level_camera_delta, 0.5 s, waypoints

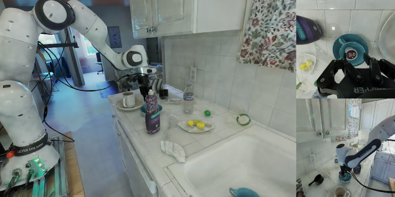R -34 380 868, 11 97 -20, -47 23 85, 57. Camera 476, -3 39 92, 100 8 0

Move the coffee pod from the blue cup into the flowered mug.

R512502502497500498501
